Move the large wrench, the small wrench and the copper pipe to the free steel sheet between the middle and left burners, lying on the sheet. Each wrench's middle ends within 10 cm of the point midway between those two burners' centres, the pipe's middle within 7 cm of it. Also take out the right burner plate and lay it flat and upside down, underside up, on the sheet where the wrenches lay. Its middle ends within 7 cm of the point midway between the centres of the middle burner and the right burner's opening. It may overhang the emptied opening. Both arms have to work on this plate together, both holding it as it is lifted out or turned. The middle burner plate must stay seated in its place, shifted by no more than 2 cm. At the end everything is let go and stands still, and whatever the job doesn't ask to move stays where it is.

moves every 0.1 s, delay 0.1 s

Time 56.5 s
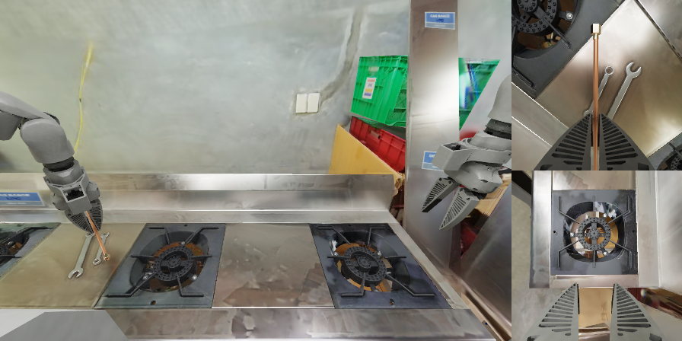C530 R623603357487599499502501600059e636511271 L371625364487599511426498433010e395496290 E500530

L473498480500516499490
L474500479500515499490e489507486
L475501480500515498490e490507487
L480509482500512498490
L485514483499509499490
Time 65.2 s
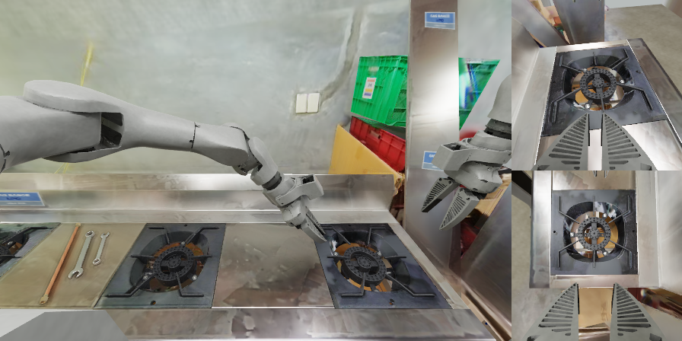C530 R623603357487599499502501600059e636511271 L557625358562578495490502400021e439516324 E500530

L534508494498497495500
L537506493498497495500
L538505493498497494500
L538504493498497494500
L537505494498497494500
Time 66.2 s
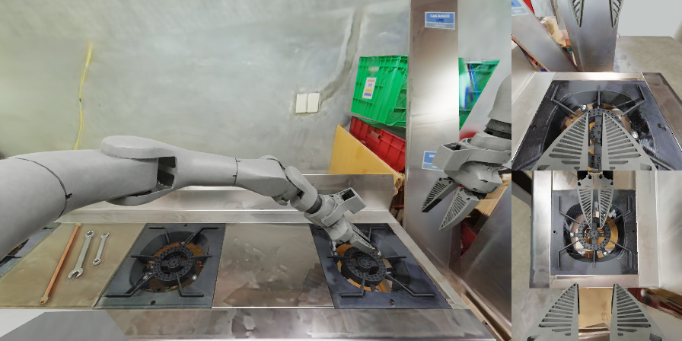C530 R623603357487599499502501600059e636511271 L591631355574567500502498400021e456534325 E500530

L513504498
L510505498
L510506500
L511506499
L509505499
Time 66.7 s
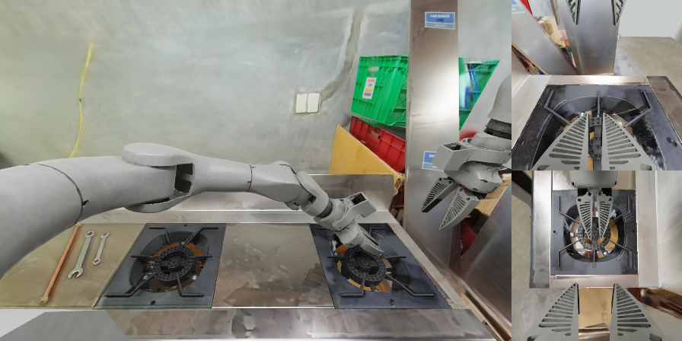C530 R623603357487599499502501600059e636511271 L597633355575567500502498400021e463537324 E500530

L507505499
L506505499e505507498
L506505499
L505507498
L503505499
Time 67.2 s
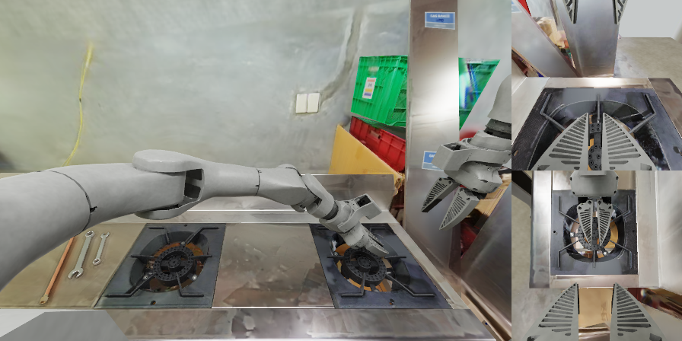C530 R623603357487599499502501600059e636511271 L600635355575566500502499400021e466539323 E500530

L501503500
hold
hold
hold
hold
L505508498
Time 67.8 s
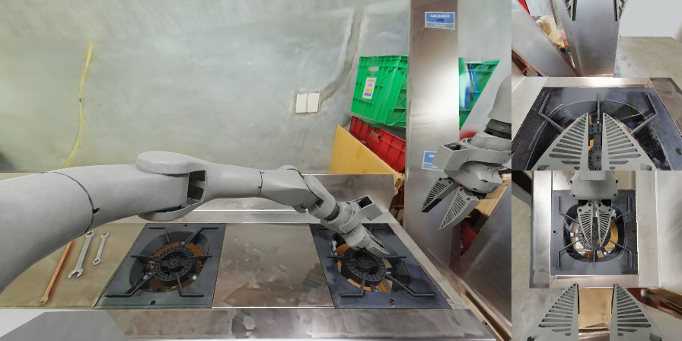C530 R623603357487599499502501600059e636511271 L601635355575567500502499400021e468540322 E500530

L509515497
L507511496
L507509497
L507511498
L505509497
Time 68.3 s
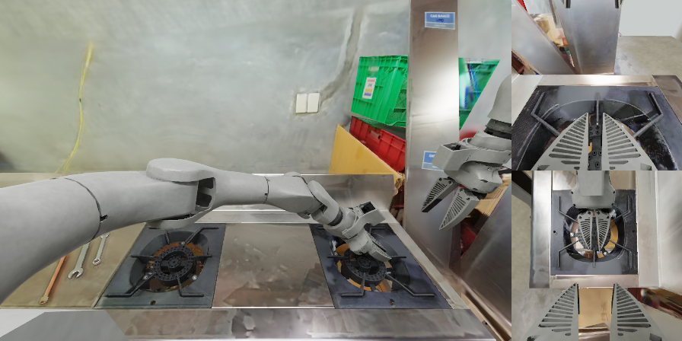C530 R623603357487599499502501600059e636511271 L604641354574567500501499400021e472542320 E500530

L505507498499501499496
L505507500
L504507500
L504506499
L504507500
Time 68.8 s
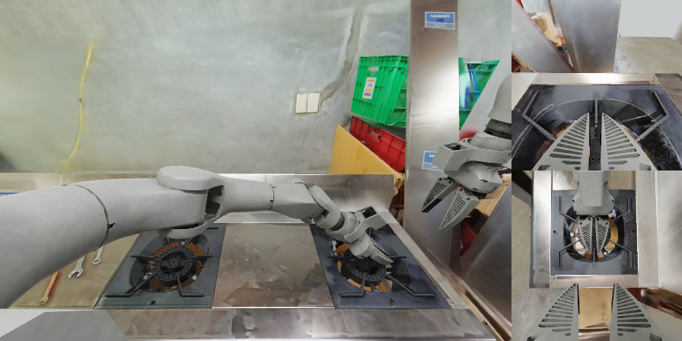C530 R623603357487599499502501600059e636511271 L606644354575566499501498400017e476544319 E500530

L504507500
L503505499
L501504499500500501489
L500503500500500501489
L499502500500500500491
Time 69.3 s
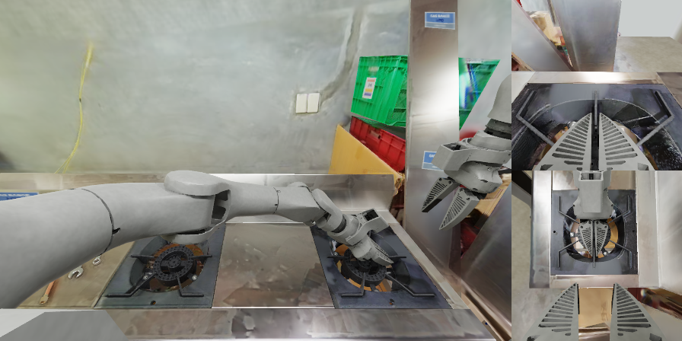C530 R623603357487599499502501600059e636511271 L608646353575566499501498400005e479545317 E500530

L498502501500500500495
L498501501500500500495
L498501501500500501495
L499502501
L499502501e497503501
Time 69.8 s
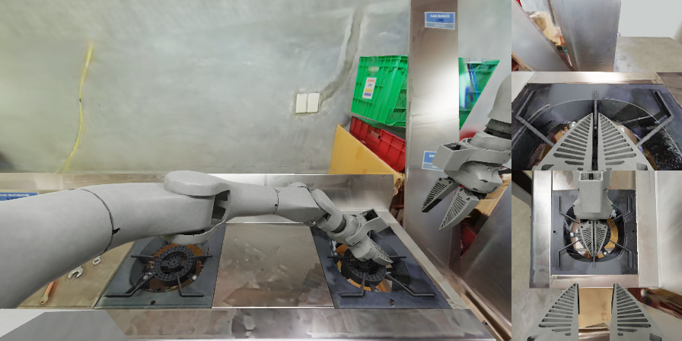C530 R623603357487599499502501600059e636511271 L608646353575566499501498400005e479546317 E500530

L499501501e496504501
L499502500
L499501501
hold
hold
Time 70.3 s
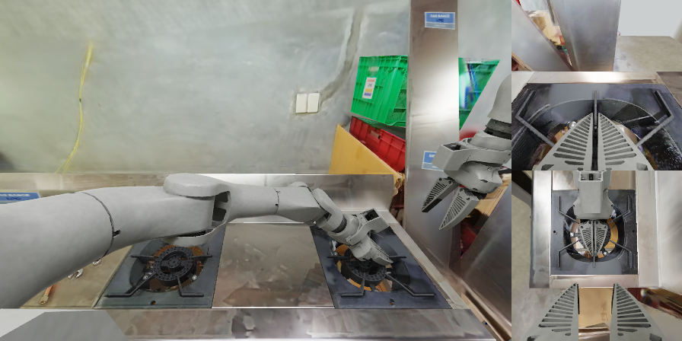C530 R623603357487599499502501600059e636511271 L608646353575566499500498400005e479546317 E500530

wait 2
L500499501
L502497501500499499495
L503496501
L504494501500500498495
L505493501
L506491501500500497495
L506490501500500497495
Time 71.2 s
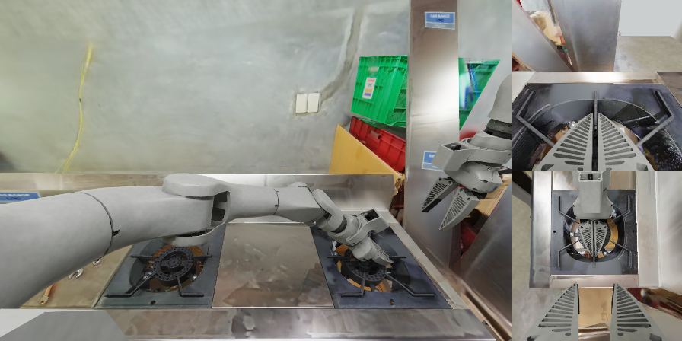C530 R623603357487599499502501600059e636511271 L608646353575566500501499400005e478547317 E500530

L507488501500500496495
L507487501500500496495
L508485501500500496495
L509483501500500495495
L510481501500500495495
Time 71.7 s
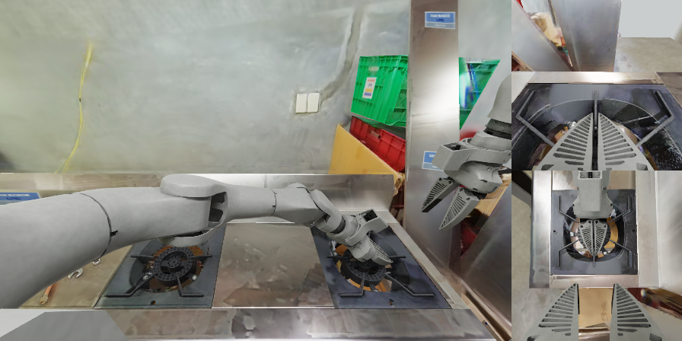C530 R623603357487599499502501600059e636511271 L607646353576565500501498400005e476547318 E500530

L511478501500500494495
L512475501500500492495
L512472501500500491495
L512470500500500491495
L512467501500500490495
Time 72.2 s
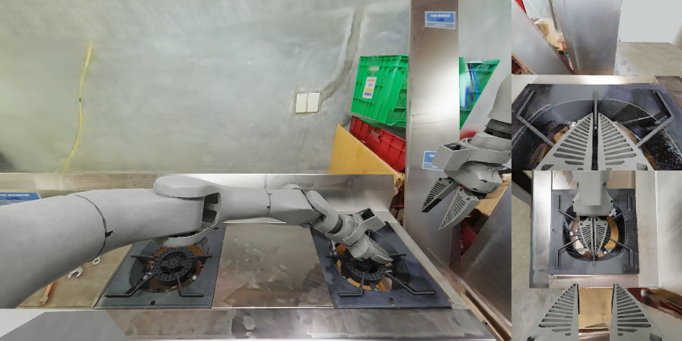C530 R623603356487599499502501600059e636511271 L607643353579562500501498400005e472549318 E500530

L513465501500501488495
L512463501500501487495e483511500
L510461500501500486495e481512500
L507461499501500485495
L504461499500501485495
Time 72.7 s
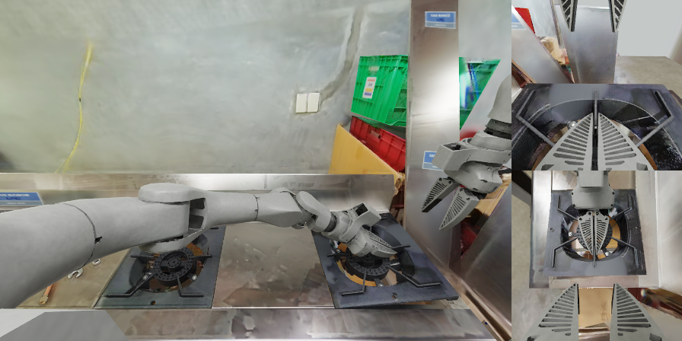C530 R623603356487599499502501600059e636511271 L607634353587550500501498400005e465553318 E500530

L502459500500501484495
L500457501501500483495
L499457501501500483495
L498457501501500483495
L496459501501500483495
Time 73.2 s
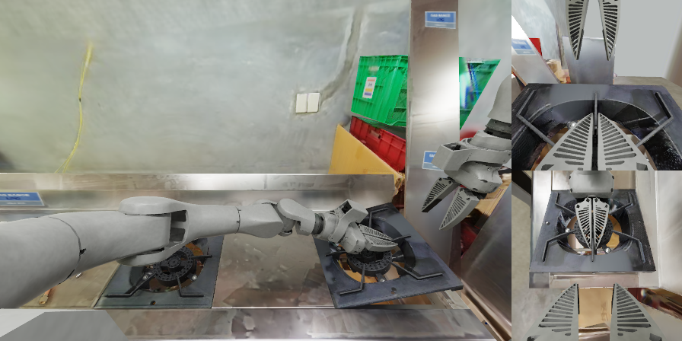C530 R623603356487599499502501600059e636511271 L604624353595531500501497400005e457559317 E500530

L494460501501500483495
L492461502502500484495
L491462503502500484495
L489464503502500484495e496518488
L488465503501500484495e499519487
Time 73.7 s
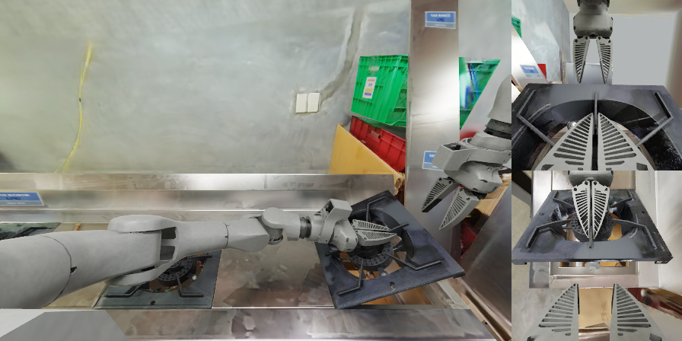C530 R623603356487599499502501600059e636511271 L600615352599512499500497400005e453566313 E500530

L487468503501499484495
L486469503501499484495
L487472503501499486495
L489476503501499488495
L491479503501499491495
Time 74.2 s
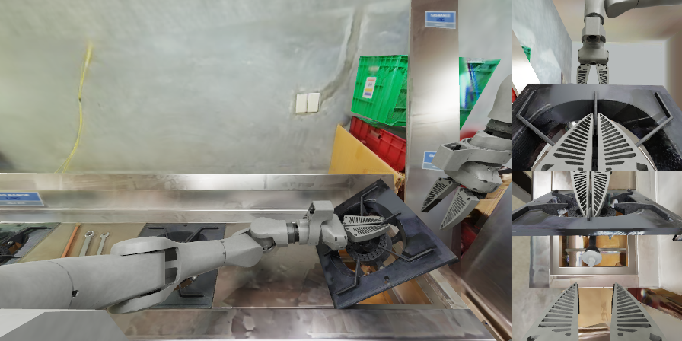C530 R623603356487599499502501600059e636511271 L593606352600491499499498400005e455573308 E500530

L493482503501499493495
L496484503501499495495
L498486503501499496495
L498487503501500496495
L498487503501500497495
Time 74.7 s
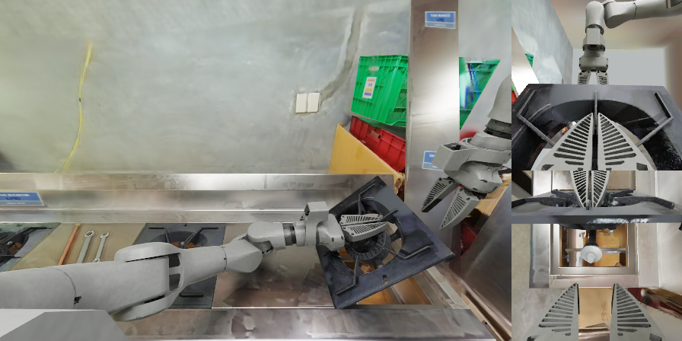C530 R623603356487599499502501600059e636511271 L592604352599486499499497400005e457574306 E500530

L499487503501499497495
L499487503502499497495
L499487503502499497495
L499487503502499497495
L499487503501499497495
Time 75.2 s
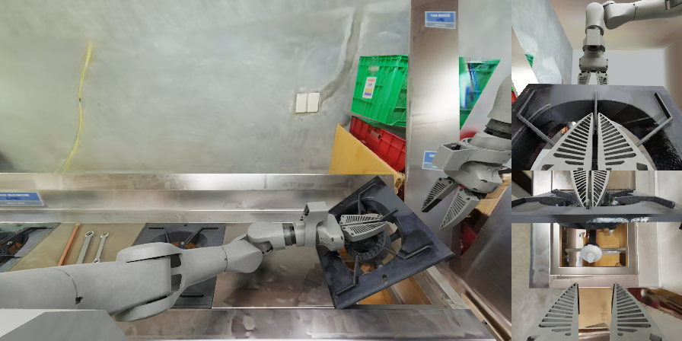C530 R623603356487599499502501600059e636512271 L592604352599485500499497400005e457575306 E500530

R492508498500500508500 L499487503
R484516496500500516500 L499487503
R482522494499500519500 L499487503
R483523493499500518500 L499487503
R485522492499500513500 L499487503
R487519493499500509500e499504505 L499487503
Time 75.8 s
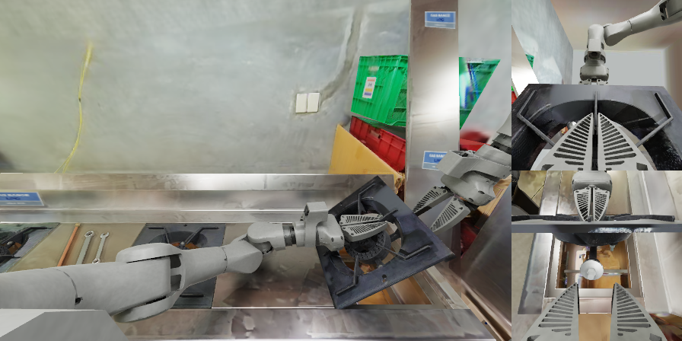C530 R615610355459591499501502600059e636517272 L591604352599485500500497400005e457575306 E500530

R491510498500500505500e499498505 L499487503
R494506500 L499487503
R491505500 L499487503
R491506499 L499487503
R495504500500500501500 L499487503
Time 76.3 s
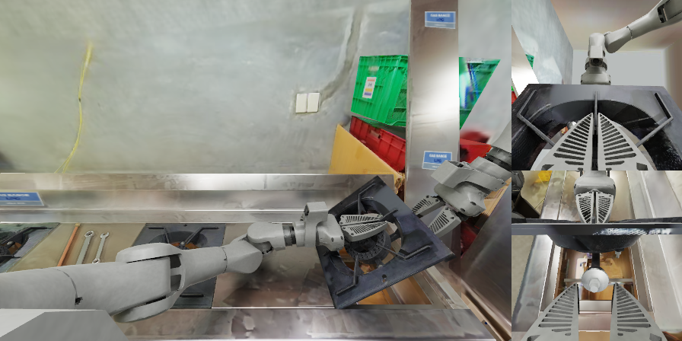C530 R609613354455589499501502600059e635518273 L591604352599485500500497400005e457575306 E500530

R497503500 L499487503
R495503500 L499488503
R493503501 L499488503
R494503501 L499487503
R496504500 L499487503
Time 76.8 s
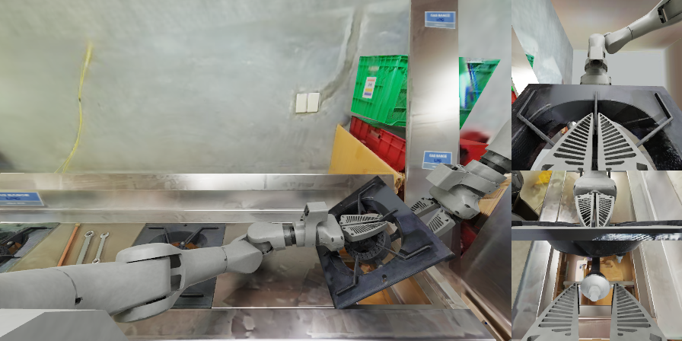C530 R607615354454589499501502600059e635519273 L592604352599485500500497400005e457575306 E500530

R498503499500500499460 L499487503
R500502499499500499460 L499487503
R500500500500500500461 L499487503
R500500501500500500471 L499487503
R501500501500500500471 L499487503
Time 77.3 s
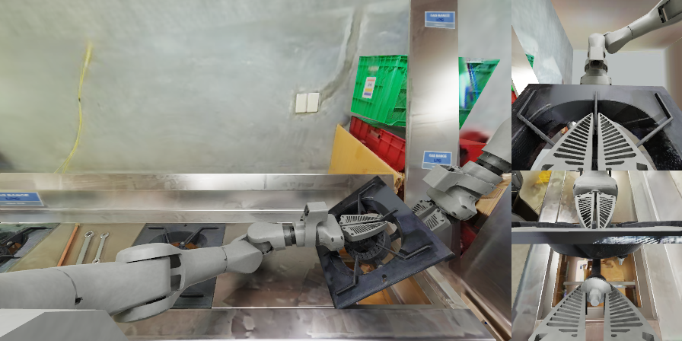C530 R606616354455589498500502600031e635518273 L592604352599485500500497400005e457575306 E500530

R501500500500500500471 L499487503
L499487502502500498495
L499487502502500498495
L499487503502500497495
L499487503502500497495
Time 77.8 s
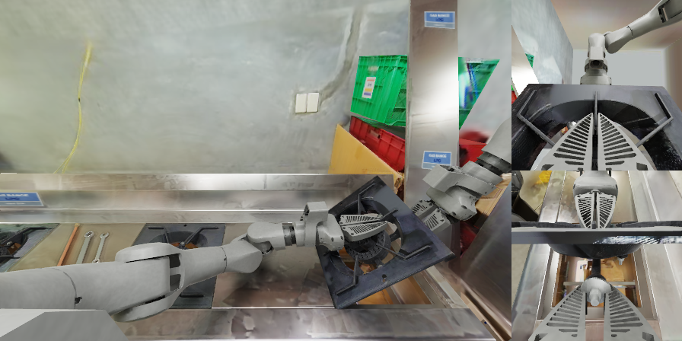C530 R606616354454589498500502600031e635518274 L592605352599485500500497400005e457575306 E500530

L499487502501500497495
L499487503
L499487503
L499487503
R500499500 L499490502501499498495
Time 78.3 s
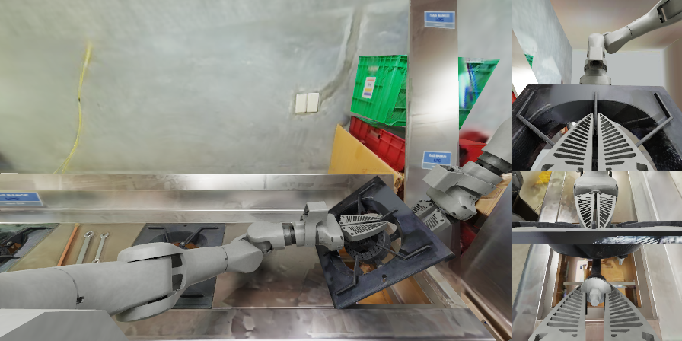C530 R606616354454589498500502600031e635518274 L592605352599485500499497400005e458575306 E500530

R499498500 L500494501501499499495
R499497500 L500496500
R499497500 L500499499501500500495
R498497500 L500499499501500500514
R498498500 L500499499501500500505
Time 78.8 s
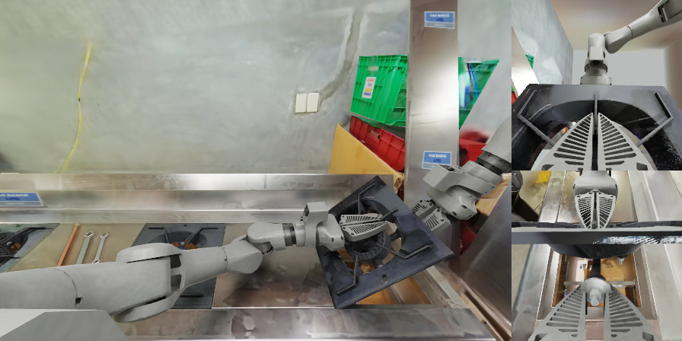C530 R606616354455589498501503600031e635518273 L592604352599485500500498400006e457575306 E500530

R498498500
R498498500
R498498500
R498498500
R499498501
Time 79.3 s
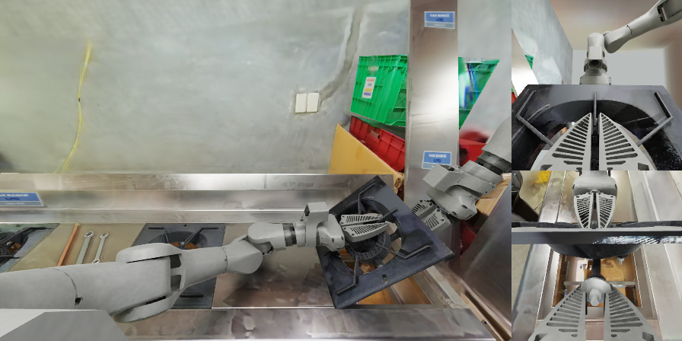C530 R606615354455589498501503600031e636518273 L592604352599485500500498400010e454573307 E500530

R495493500 L493496500500500507514
R492488500 L486492500500500514514
R490485501 L479490503501500518508
R490486501 L478491504501500519500
R490486501 L481493503501500518500
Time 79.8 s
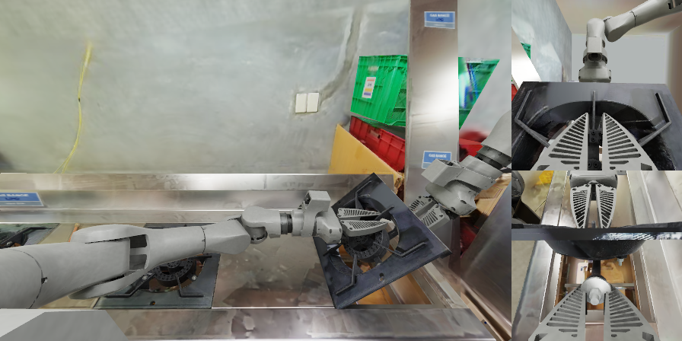C530 R604611354455589498501503600031e636517272 L588601351600503500500498400022e438566311 E500530

R490486501 L482492503501500518500
R489487501 L483493503501500518500
R489487501 L483492503501500517500e483464507
R489487501 L484494502500500517500e489466507
R488487501 L485495501500500517500
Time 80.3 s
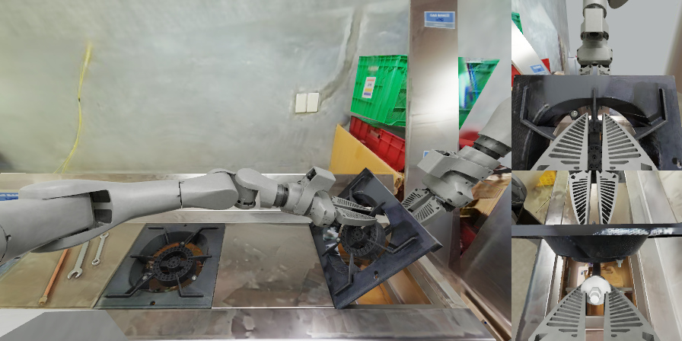C530 R598605354455589498500503600031e636515270 L579598352593536500501498400022e425545316 E500530

R488488501 L485494502501500518500
R488488501 L485493503501500518500
R487489501 L487493501501501517500
R486489501 L488494500501501517500
R486489501 L489495500501500517500
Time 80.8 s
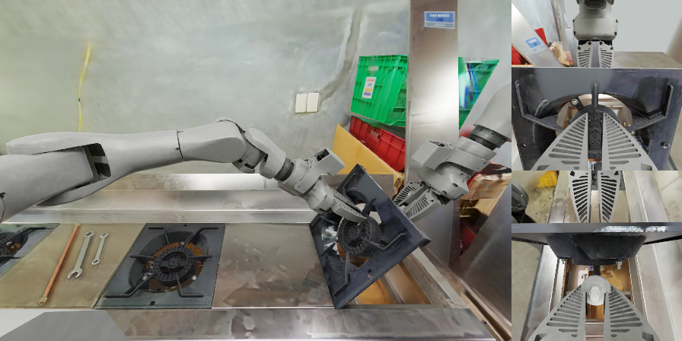C530 R593599354455589498500503600030e636513270 L571597351578563499501498400022e428527321 E500530

R485489501 L489495502501500517500
R485490501 L490496502500500516500
R487492501 L492496501500500513500
R490494501 L494498499500501511500e522482503
R493497501 L497498498500501506500
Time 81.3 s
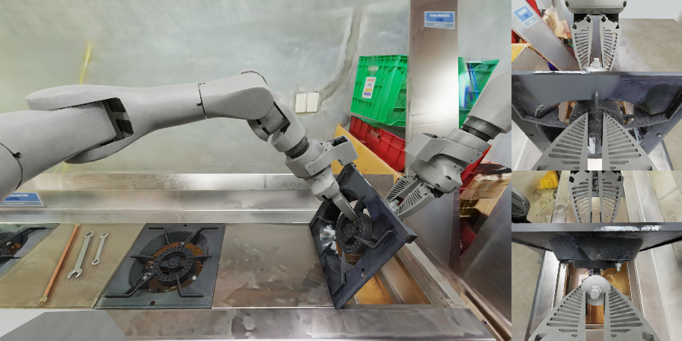C530 R587595354455589498500503600030e636510270 L566596352560580499501498400022e438514324 E500530

R494498501 L498499500500500505493
R493497501 L496500501500500507494
R492497501 L497499499500500508500
R491497501 L498499499500500507500
R491497501 L497500498500500507500
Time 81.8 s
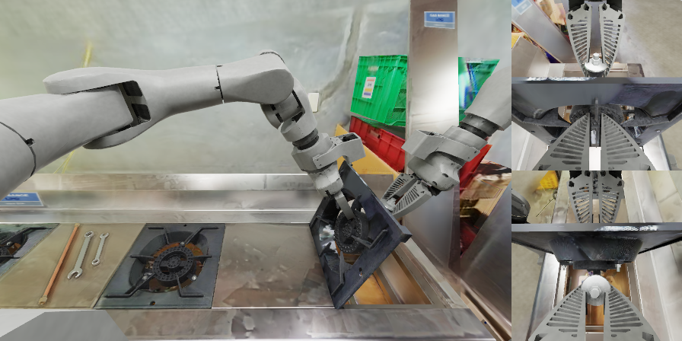C530 R585594354455589498501503600030e636510270 L565596352551586499501499400016e445508324 E500530

R493498501 L498499499500500504490e512482497
R496499500 L500498498499500501490e505487497
R497500500 L501495501
R498501500 L502496499
L502496499
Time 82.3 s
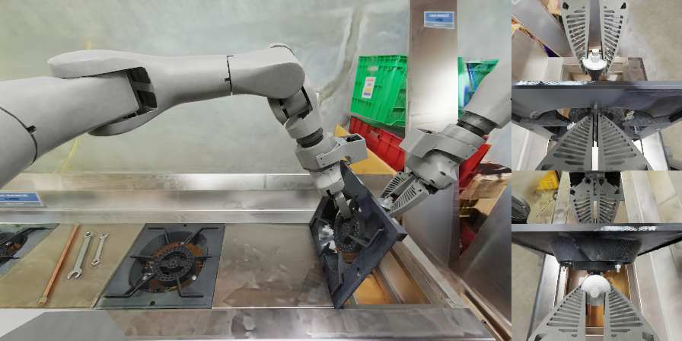C530 R584593354455589498500503600030e636509270 L563597352547588499501498400005e449504324 E500530

L502496499
L502496499500500499495
L502496499500500499495
L503497500500500500495
L503497499
L503497499
L503497500
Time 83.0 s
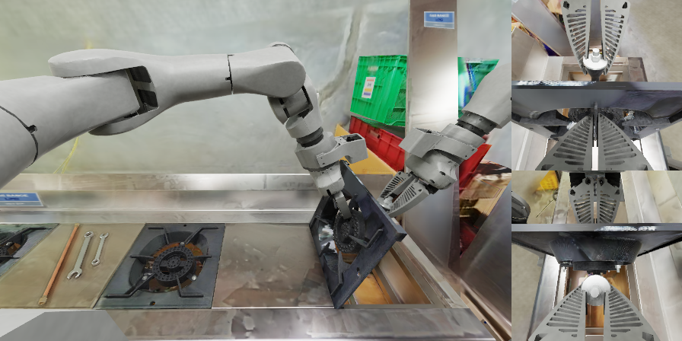C530 R584593354455589498500503600030e636509270 L563597352546589499502498400005e448504324 E500530

L503497500
L503497499
L503497499
L503497500
L503497500
L503497499
L503497499
R499499501 L500498500501501498495
R499496501 L497500500501501496495
R497495500500501499490 L495499499500500495495
R495495501 L493499500500500495495
R494495502501500498490 L493498501500500496495e482500497
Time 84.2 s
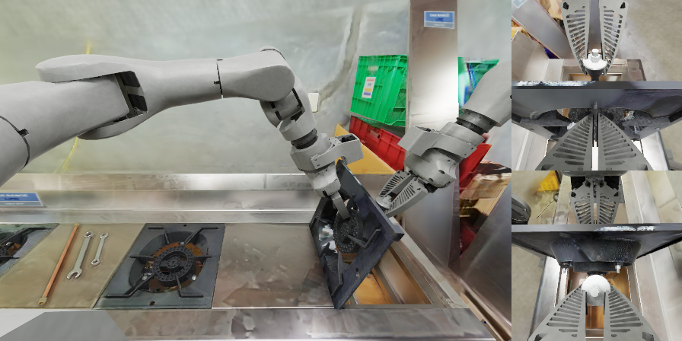C530 R581591353455589497501503600030e636508270 L562597352551586499501498400005e443506324 E500530

R495494502 L493498501500500496495e483499496
R495491502 L493495501500500496495
R496489502501501498490 L494493501500500496495
R496489502 L495492501501499495495
R496488503 L495492501501499495495
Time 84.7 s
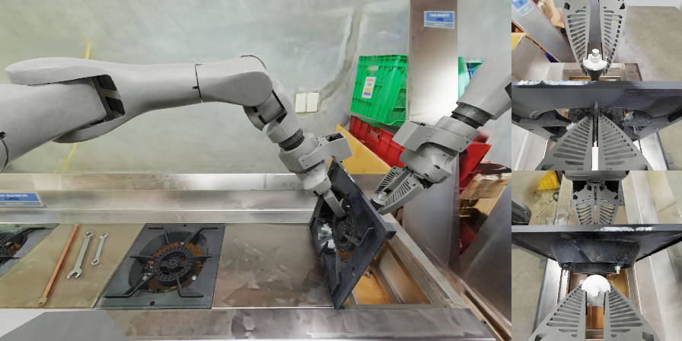C530 R578588353456590498501503600030e635505270 L559595352557582499501498400005e435507322 E500530

R494486503500500498490 L493491501500500495495
R493484503 L493490501500500494495
R489484502501500497490 L490490501500500492495
R486484501501500497490 L487491500500500491495
R482482502501500497490 L484490501501500490495
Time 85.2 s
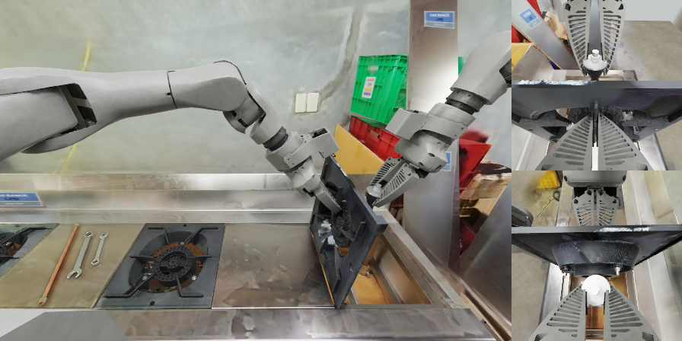C530 R572581353459591497500503600030e633500272 L554590351566575498501497400005e423510318 E500530

R480481503501501497490 L482489502501499490495
R477481503501500497490 L480490502500499489495
R475482503501500497490 L479491501500500489495
R472488502 L476496501501500489495
R470492501 L474501500500499488495e467523472
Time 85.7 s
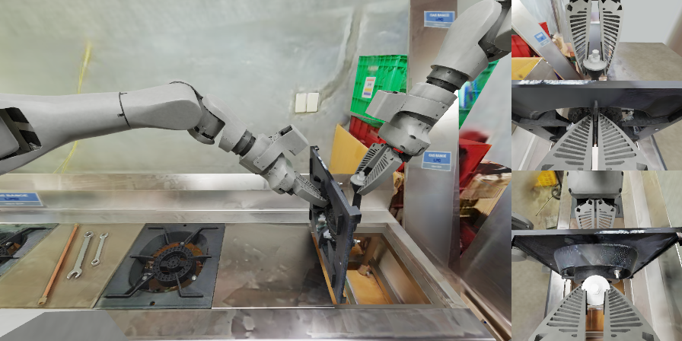C530 R560573354462593498501503600030e629491277 L544586352578562499500498400005e407517309 E500530

R469496501 L474504499500499488495e471524472
R470498500 L475508498500499489495
R471502500 L477510498499500490495
R472504501 L478512498499500490495
R474505501 L480514498500500491495
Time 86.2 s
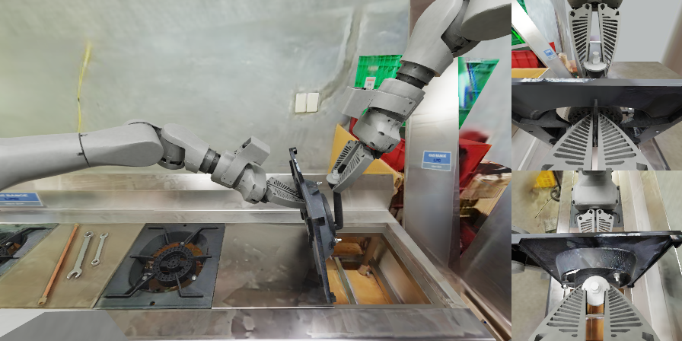C530 R545573354463593498502503600030e624486283 L533589352589546499500498400005e396526298 E500530

R475506500 L482515498500499491495
R477507500 L484516497499499491495
R477507500 L485517497499500492495
R478507500 L486517497499500492495
R478507501 L487517497499500492495
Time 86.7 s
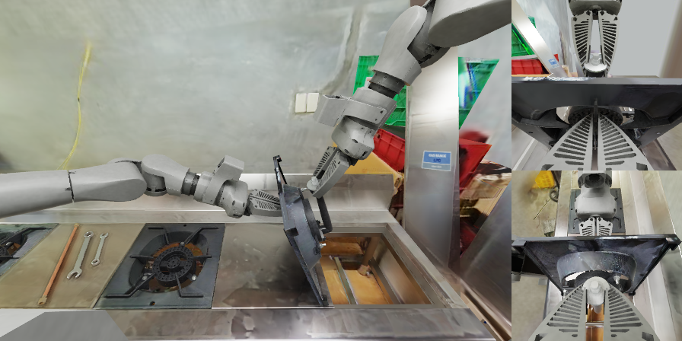C530 R534577354463593498502503600030e619484289 L525595353595533500500499400005e393534293 E500530

R477507499 L486517496499500491495
R477507498 L486517496499500491495
R477509498 L486518495498500490495
R476511498 L486519495498500490495
R478512498e488506516 L488520495498500490495
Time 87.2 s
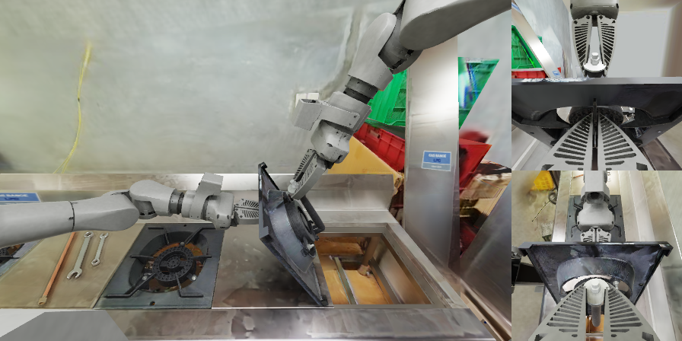C530 R522579354462592499501502600030e614483295 L516599353599516500500500400005e395543293 E500530

R483512498e490507515 L491519495498500492495
R488511498 L494517495498500494495
R491510498 L495514495498500495495e508521498
R493509499 L496512495498500496495e508518498
R495508499 L497511495498499496495
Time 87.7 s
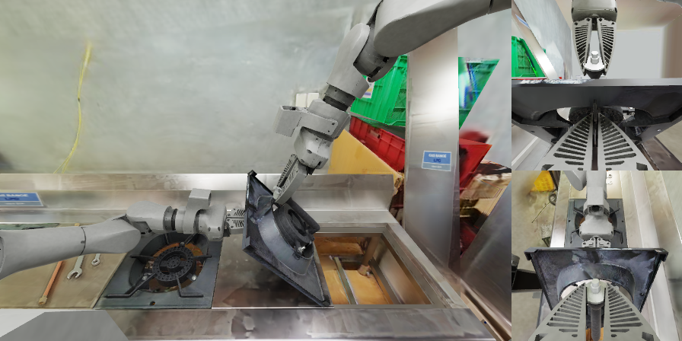C530 R514582354461592499501502600030e610484300 L512604352600504500500500400005e400553294 E500530

R497507499 L498510496498500497495
R499506500 L499508496
R500506500 L499508497499500498495
R499506501 L498508497499500497495
R498506501 L498508497499500497495
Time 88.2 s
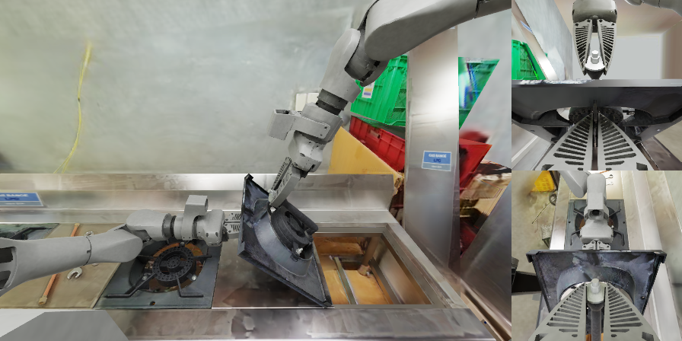C530 R511584353461592498500502600030e608484302 L511606352600499500500500400005e402557294 E500530

R500505501 L499507497
R502504501 L500506497
R503503501 L500505497
R503503501 L500504497
R504503501 L500504497
R504503501 L501504497
R504503501 L501504498
R504503501 L500504498
R504503501 L500503498
R503502501 L500503498
R503502501 L500503498
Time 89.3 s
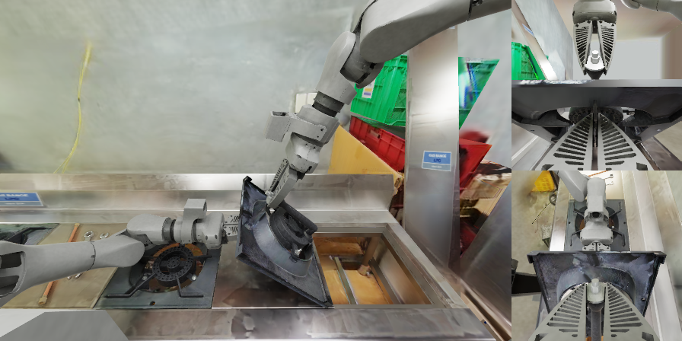C530 R510584353462592498500503600030e607484303 L511607352600497500500500400005e404559294 E500530

R504502501 L500503498499500500519
R504502501 L500503498499500500519
R503502501 L500502498499500501516
R502501502
R502501502
R501501502
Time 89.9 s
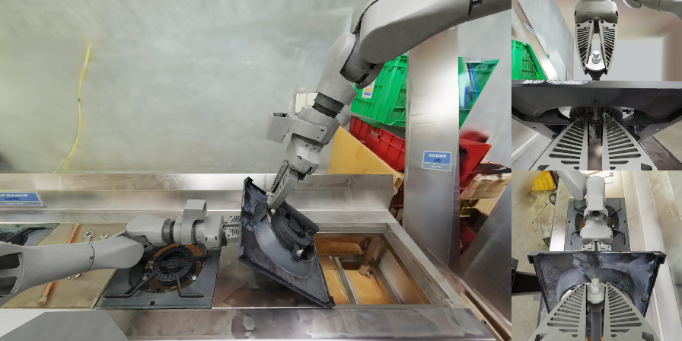C530 R510585353462593498501503600030e607484303 L510608352600497500500498400022e403559294 E500530

R501500502
R501500502 L487502500500499501500
R501500502 L473504500500497501500
R501500502 L465505501500496501500
R501500502 L464506501500496502500
R501500502 L464506501500495502500
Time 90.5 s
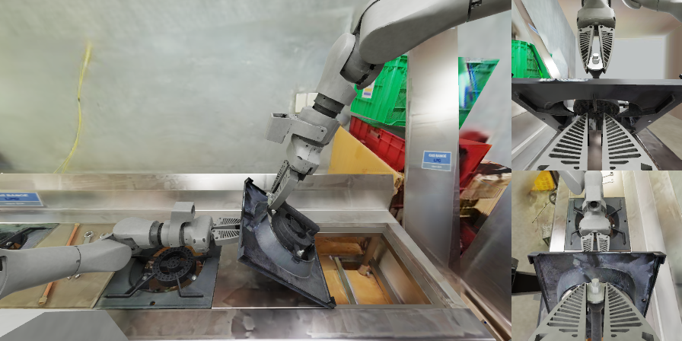C530 R511585353462593497501503600030e607484303 L499610351600500503503498400022e400557291 E500530

R501500502 L463505501500495502500
R498501502 L464503501500496503500
R495503502 L465500503500496504500
R488507502 L465495504500496506500
R483509501 L466492503499497507500
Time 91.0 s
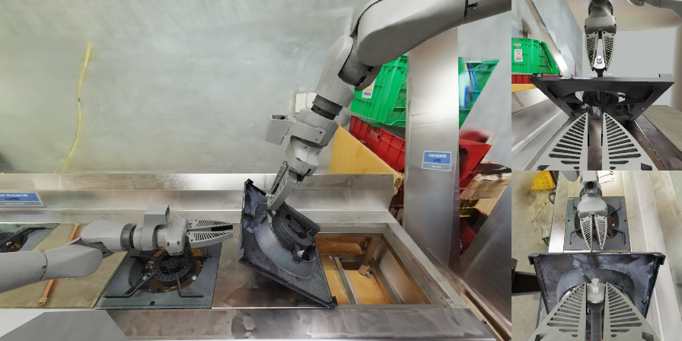C530 R509587353463593498501503600030e605485305 L483611352599506510510498401022e394551285 E500530

R480511501 L467488505499497509500
R480512500 L468485505499497510500
R478515500 L468482506499497510500
R477517500500500501490 L467482506499497510500
R476520500e488517515 L468482506500497511500
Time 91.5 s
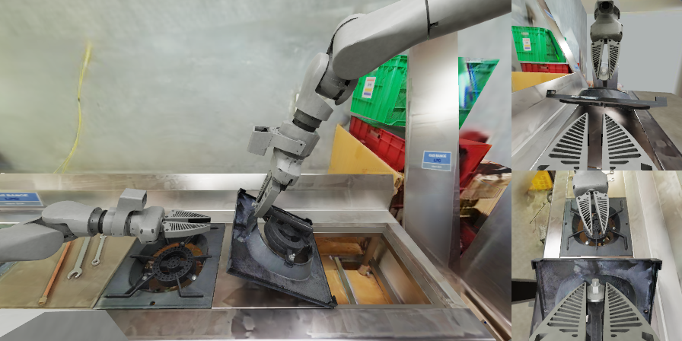C530 R499594354463593498501503600030e599488310 L467605353596523514515497401022e386537278 E500530

R475521500500500502490e488519515 L468482505500497511500
R477522499 L480488504500498506500
R479521499 L492495502
R481519498
R482518498
